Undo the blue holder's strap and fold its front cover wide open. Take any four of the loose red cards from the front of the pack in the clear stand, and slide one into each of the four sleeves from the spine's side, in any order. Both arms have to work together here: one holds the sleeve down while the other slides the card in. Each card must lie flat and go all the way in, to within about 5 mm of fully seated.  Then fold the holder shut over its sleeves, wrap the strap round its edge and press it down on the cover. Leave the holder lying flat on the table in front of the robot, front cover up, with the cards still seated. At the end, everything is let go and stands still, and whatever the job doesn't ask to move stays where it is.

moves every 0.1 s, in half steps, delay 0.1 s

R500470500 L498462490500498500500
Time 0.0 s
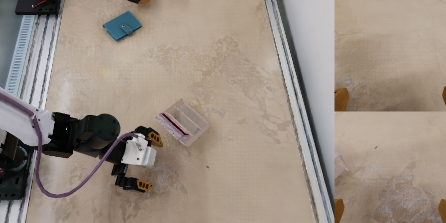C564 R497679297583554486479507403093 L489682448581556481478499402093

R500438500 L498424480500496502500
R502410500 L491422468498486512500
R510388500 L487440464494476522500
R502408512498492500500 L467490465491466540500
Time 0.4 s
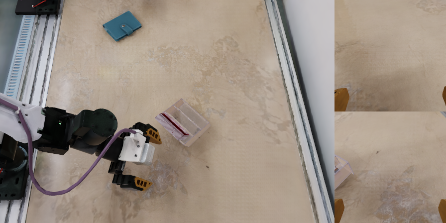C564 R496671297583553486479507403093 L488671444581555481478499402093

R490436522498486508500 L450522473491458552500
R475466536494472514494 L448524477493454552500
R471478547490460516494 L452514479493452548500
R469482557488452514492 L454510479495452546500
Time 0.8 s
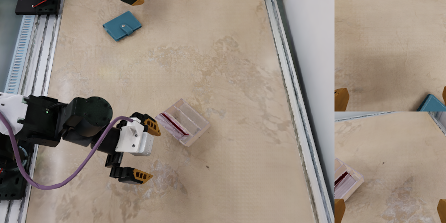C564 R495662298583555490484506401089 L482673435569571488492491401093

R471480565488448512495 L452514479495450548500
R473476570488444510494 L448516479495452550500
R471472573488442508500 L446512479497452548500
R471472571488442508493 L442510475495454548500
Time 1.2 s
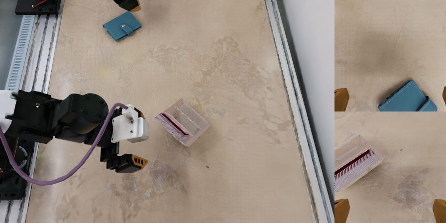C564 R490663306578562505506500400081 L477674428553585496512487402093

R469472573488442508495 L441512469493456550500
R467476571490442508493 L439512469495454550500
R465480571490442510495 L437510467495456552500
R463480569490442510493 L435508463493456552500
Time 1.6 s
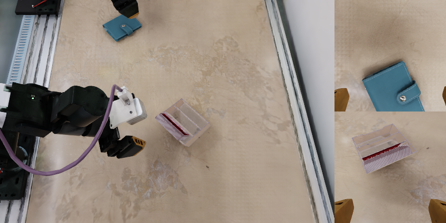C564 R485662315570568521531496405072 L472675422535594501533489406093

R463480571490442510495 L433506463493458552500
R461482569490442510493 L429506463493458554500
R459486567490442512495 L427504463493458556500
R457490565490444514493 L438502477497468544500
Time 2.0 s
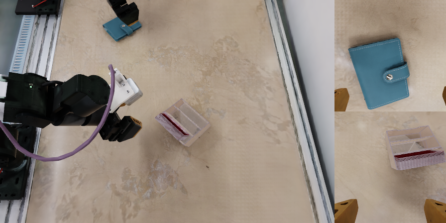C564 R481661325560573534555494417063 L466676414515599501552493415093

R457490565490444514495 L450498491499480530500
R455490567492442514493 L464496501502490518500
R455490565492444516495 L476494506504494512500
R453488563492444516493 L480494506504498510500
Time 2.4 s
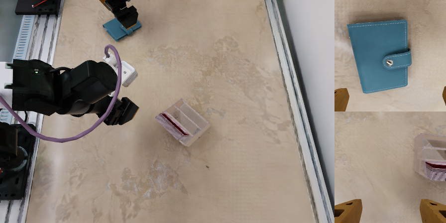C564 R476661334545579543575493434055 L463677412505600500560497420093

R451488563492444516495 L480494506504498510500
R451490557492446516493 L480494506504498510500
R451492551494452514500 L480494506504498510500
R457492541496460514500 L480494506504498510500
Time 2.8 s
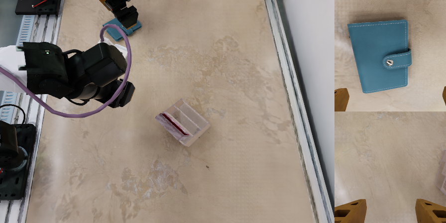C564 R471660343528584547589495455046 L463677412505600500560497420093

R461490535496466512500 L480494504504498510500
R467488531498470512500 L478494504504498510500
R469488527498472510500 L482494504502500510500
R470488525500476510500 L484494502502500508500
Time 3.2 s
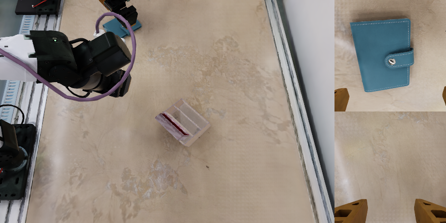C564 R468660347518586548595498469045 L462677412504600501561498421093

R470488523500478510500 L486494502502500508500
R472488523500478510500 L486494502502500508500
R478490518502484510500 L486494502502500506500
R480490514502488508500 L486494502502500506500
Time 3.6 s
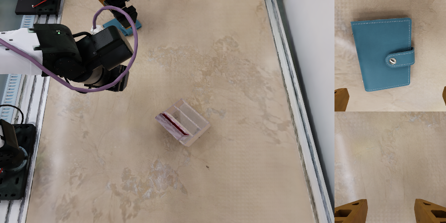C564 R466660350512587547597499477045 L462677412504600501561498421093

R484490508502494506500 L488494502502500506500
R488488506502496504500 L488494502502500506500
R490488506 L486494502502500506500
R488488508502496504500 L488494502502500506500
R488488506502496504500 L488494502502500506500
R488488506502496504500 L488494502502500506500
R488488506502496504500 L488494502502500506500
R488488506502496504500 L488494502502500506500
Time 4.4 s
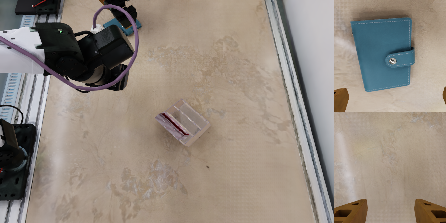C564 R466660350511587547598499478045 L462677412504600501561498421093

R488488506502496504500 L488494502502500506500
R490488506 L490496500
R490490506 L492498500
R492494504 L494500500
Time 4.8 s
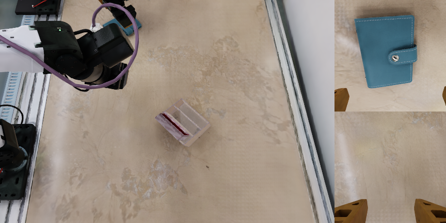C564 R466659350511587547598499479045 L461676413502600502561500421093

R494496504
R494496504
R496494504
R496494504
R496494504
R496494504
R496494504
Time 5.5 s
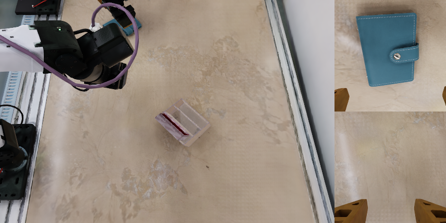C564 R465659351510588547598500479045 L460676413501600502561501421093

R498496504
R498496502
hold
hold
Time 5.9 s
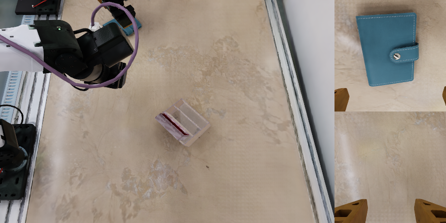C564 R465659351509587548598501480045 L460676413501600502561501421093

L498524502500498500500
L496548504
L496548504500496500500
L492560506
L498556502
L500550500
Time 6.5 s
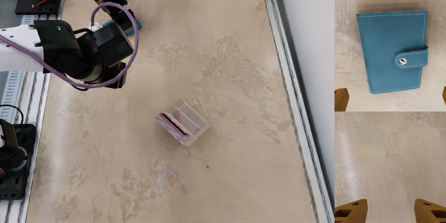C564 R465659351509587548598501480045 L459681414500600503562502422093

L502548498
L504542498
L502538500
L500536500
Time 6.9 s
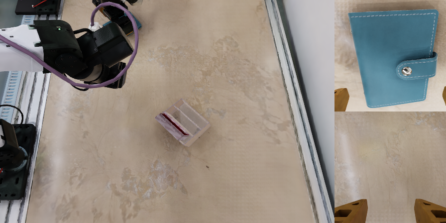C564 R465659351509587548598501480045 L459686414500600502562502422093

L500536500
L500536500
L498536502
L498530502
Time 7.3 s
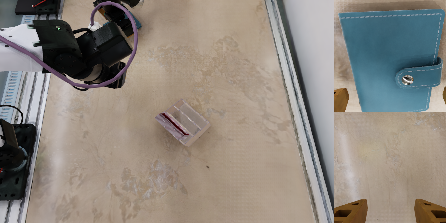C564 R465659351509587548598500480045 L459689413500600502562501422093

L498522502
L498516502
L498510504
L498510504
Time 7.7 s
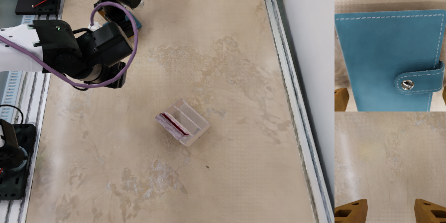C564 R465659351509587548598500480045 L459690413501600502562501422093

L498510504
L498510504
L498510504
L496510504
L498508502
L500506500
hold
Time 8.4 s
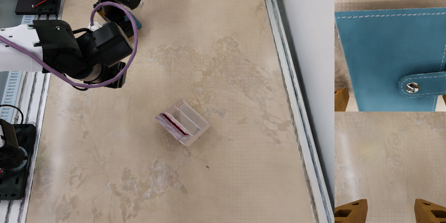C564 R465659351509587548598500480045 L458691414501600502562501422093

hold
hold
hold
hold
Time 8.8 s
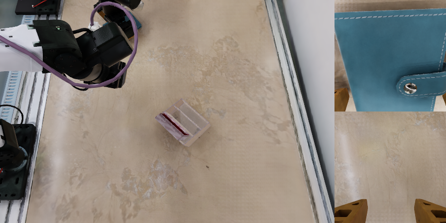C564 R465659351509587548598500480045 L459691413501600502562501422093

hold
hold
hold
L500500502500500500487
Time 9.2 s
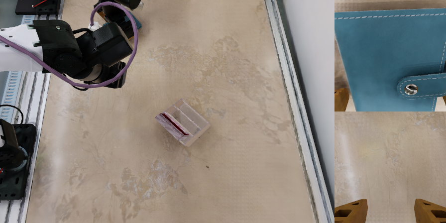C564 R465659351509587548598500480045 L459692413501600502562500422093

L500500502500500500487
L500500502500500500493
hold
hold
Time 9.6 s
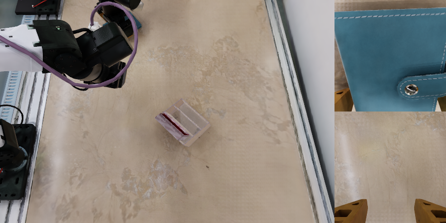C564 R465659351509587548598500480045 L459692414501600501562500422081

hold
L500498500500500500492
L500498500500500500492
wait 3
L500498502500500500507
L500490502
L500482502
L498478494500510500500
L496472488500518500500
L496476476502534502500
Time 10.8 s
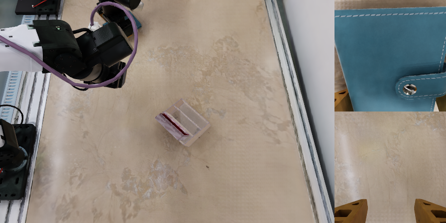C564 R465659351509587548598500480045 L458692413501600501562500421076

L497480464502546502500
L501484454500556502500
L499490454502558502500
L497494458502560504500
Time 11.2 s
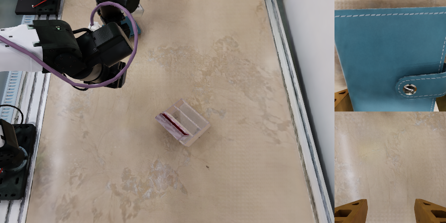C564 R465659351509587548598500480045 L458690408501600501545501411076

L497490456502560502500
L501490456500562502500
L501490454500562502500
L499490454500562502500
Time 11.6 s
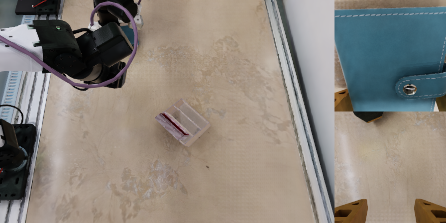C564 R465659351509587548598500480045 L457691402501600501518501402076

L497490454502562502500
L503494456500552500500
L507496462498540498500
L511498472496530496500
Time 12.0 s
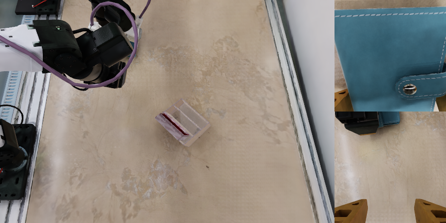C564 R465659351509587548598500480045 L457691396501600501492501400076

L508500480498520498500
L508504484498514498500
L506508486498510498500
L506510486498508498500
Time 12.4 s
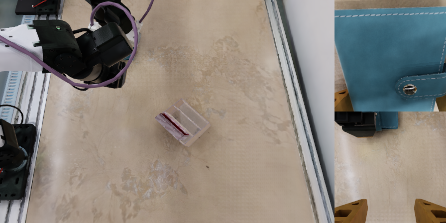C564 R465659351509587548598500480045 L456692396500600501484501401076

L506508486498506498500
L506508486498506498500
L506504488
L506500488498504498500
L506500488
L506500488
L506500488
L506500488
L506500488
L506500488
L506500490
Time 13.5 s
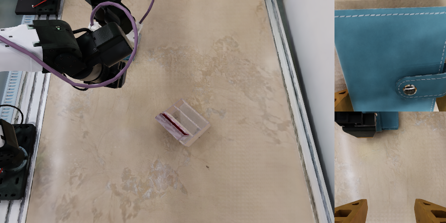C564 R465659351509587548598500480045 L456692395500600501483501401076

L504500492
L504500496
L504500496
L504500496
L504500496498498498514
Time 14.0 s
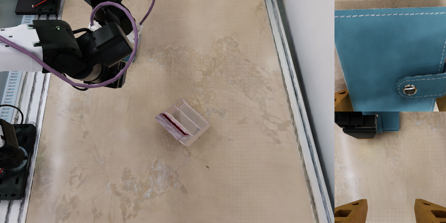C564 R465659351509587548598500480045 L457692395501600501482501402076

L502500498498498498509
hold
hold
hold
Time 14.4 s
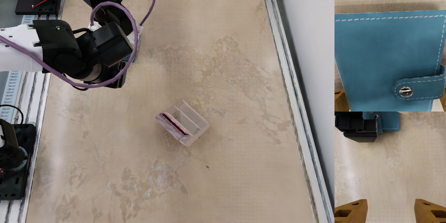C564 R465659351509587548598500480045 L457692394502600500481501402086

L500498504
L500498504
L498486504500498500508
L498472504500498500508
L498452504498498502500
L498430506496500504500
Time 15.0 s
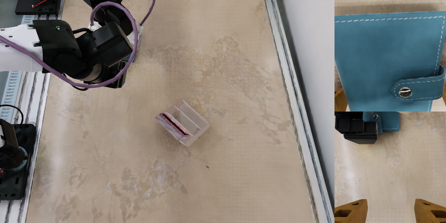C564 R465659351509587548598500480045 L457692394502600500481501402093

L500434508480500504484
L502444514466500505484
L500460522458498507476
L502474524454500509484
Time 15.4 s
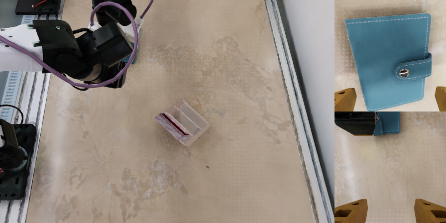C564 R465659351509587548598500480045 L458685394500600491481491402074

R502508504500500500495 L502480516452502509477
R504514510498502500495 L504476508448504505484
R499532534 L506472500448504503476
R499548556 L506470498448504501484
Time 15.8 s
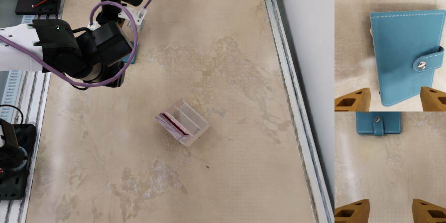C564 R464659352509587549598500481040 L458685399494596473485472405043

R503556556496506502500 L506470496456504499492
R507572554494510504500 L504470498456504499485
R511578552492514502500 L504470500456504499485
R511572548494514500500 L504470500458504499492
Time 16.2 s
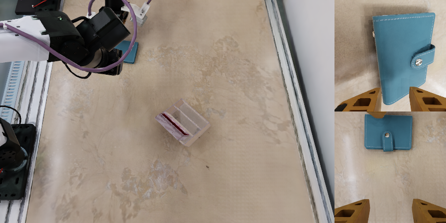C564 R462663363506586550599501485040 L459684400491589456486455412020

R515570554494514498500 L502472502458504501484
R521566558496514496500 L500474500458504501484
R521562558496514494500 L498478502460504503500
R521556550496514494500 L496482500470502501500
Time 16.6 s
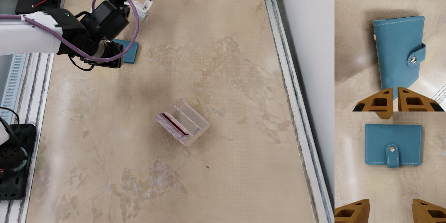C564 R460670373505587550599502485040 L460682401490581442487441420000

R523548542498514494500 L494486496478502502500
R523544534498514494500 L492490496486502502500
R523540530498512494500 L494492498488502502500
R524534524496512494500 L494494500490500502500
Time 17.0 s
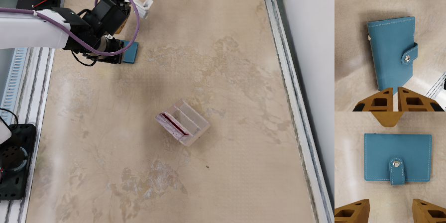C564 R460675380506587550599502484040 L460681401489577437486436424000

R524530522496510494500 L494494502490500502500
R524526520496510494500 L494496502492500502500
R524524516498510494500 L494496502492498502500
R524522510498510494500 L496494504494498504500
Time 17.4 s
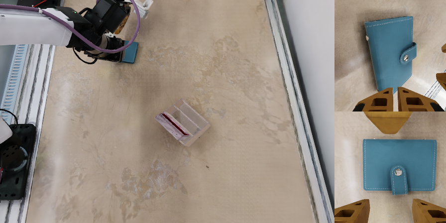C564 R460678383506587549599503484040 L460680400489576436485435425000

R524520506498510494500 L496492504496496504500
R518520500496508496500 L496492504496496504500
R514522496496506496500 L496492504494498502500
R512522496494506498500 L496492504494498502500
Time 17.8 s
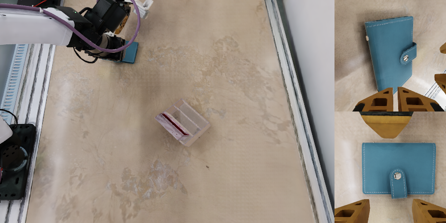C564 R460678384506586550599502483040 L460681400489576436485435425000

R512522496494506498500 L496492504494496502500
R512522496494506498500 L496492504496496504500
R512522496494506498500 L496492504496498504500
R512522496494506498500 L496492504496498504500
R512520496496506496500 L496492504494496502500
R512512498498506496500 L498492504494498502500
R508506500 L496492504494498502500
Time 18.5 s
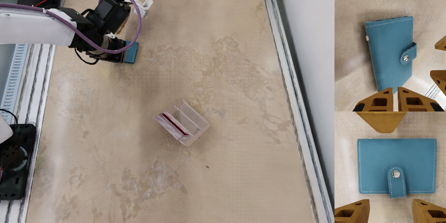C564 R461680384507587548598502482040 L460681400489576436485435425000

R506506498 L496492504496496504500
R502506498 L496492504494498502500
R502506498 L496492504494496502500
R502506498 L496492504494498502500
R502506498 L496492504496498504500
R502506498 L496492504496498504500
R502506498 L496492504494496502500
R500506498 L498492504494496502500
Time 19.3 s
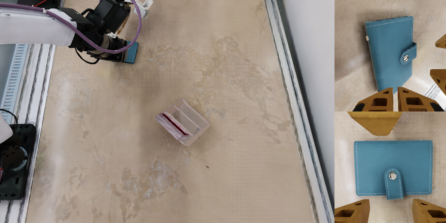C564 R461680384509587548598501481040 L460681400489576436485435425000

R498508496 L496492504494498502500
R498508496 L496492504496498504500
R496508496 L496492504496496504500
R496508494 L496492504494496502500
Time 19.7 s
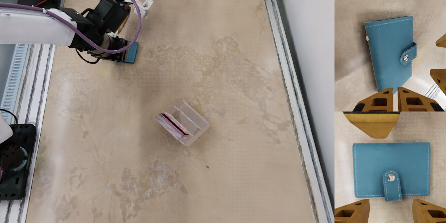C564 R462679384509587549598500481040 L460681400489576436485435425000

R496508494 L498492504494498502500
R496508494 L496492504494498502500
R494510494 L496492504496498504500
R496508494 L496492504496498504500
R496508494 L496492504494496502500
R500520508498496502500 L496514494496494502500
R506528520500494500500 L496532486498490502500
R506526522 L494536486498490504500
R510516526504494496500 L496536490498492504500
R513506528506494494500 L502530496498494502500
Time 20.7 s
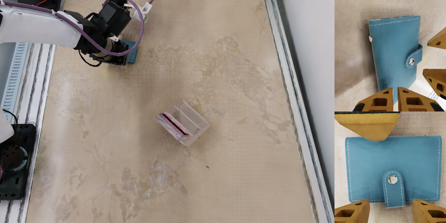C564 R462685385507588547598502481040 L460684399490576436488435425000

R512510522504496494500 L502520500
R506514514 L500512500
R504510510502498498500 L496512504
R502510506 L496518506500498500500
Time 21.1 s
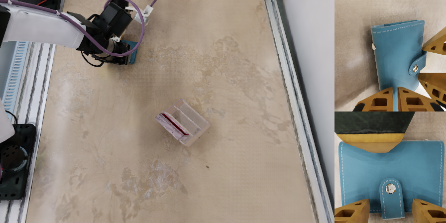C564 R463687387508587548598501482040 L461686398491576435488435425000

R500510504 L496522508
R500510502 L496524510
R500506502 L496524510
R502504502 L494524510
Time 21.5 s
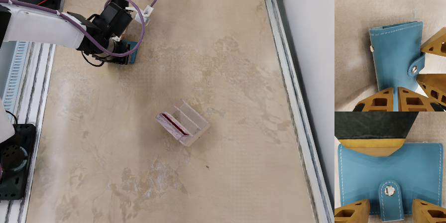C564 R463687387508587548598501482040 L461686398491575434487434426000

R502504502 L492520510502498504500
R502504502 L492516508
R502504502 L492516510
R502504502 L492516508
R502504502 L492516510
R502504502 L492516510
R502504502 L492516510
R502504502 L492516510
L492516510
L492516510
R502504500500500500460 L492516510
R502504500500500500460 L492516510
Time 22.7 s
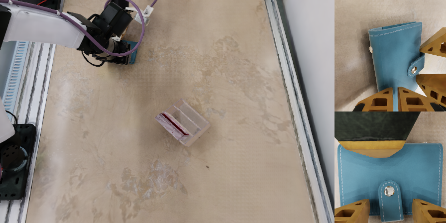C564 R463687387508587548598501482031 L461686398491575434487433427000

R498504498498500500478 L492516510
R500504498498500500480 L490516510
R500506498498500500480 L490514508
R498504498498500500480 L488514508
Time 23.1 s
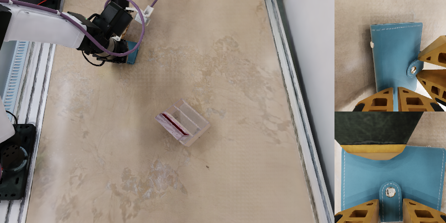C564 R463687388508587549598501482021 L461686398492574433487433427000

R498504498 L488514508
R498504498 L490514508502498506500
R498504498 L490514508502498506500
R498504498 L488514508
R498504498 L488514508502498506500
R498504498 L488514508502498506500
R498504498 L488514508504498506500
R498504498 L488516508504498506500
R498500500512500500490 L490514508504498506500
R498494502526500498490 L490514510504498506500
R498494500538502495490 L490516510504498506500
R496492504544500495490 L488516508504498506500
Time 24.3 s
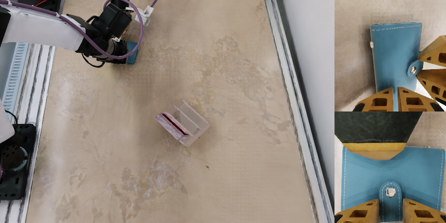C564 R463687388510584553598500482021 L461686398492574433487433427000

R496490504548500495490 L490514508504498504500
R496488504552500497490 L488514508504498506500
R494492502554500497490 L490516510504498506500
R494496502556500499490 L490516510504498506500
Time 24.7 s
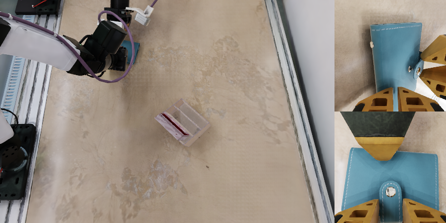C564 R463685387513570570598498483021 L461686398492574433487433427000

R494496502556500499490 L490514508504498504500
R492494502556500501490 L490514508504498504500
R494494504540500505490 L490516508504498504500
R496496504524502506490 L490516510504498504500
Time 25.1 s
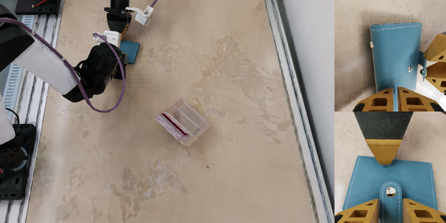C564 R463684386515547587599498484021 L461686398492574433487432427000

R498498506510504508490 L490516510504498506500
R500498504504504506490 L490516510506498506500
R500500502502504508490 L488516510506498506500
R498500502502504508490 L488516510506498506500
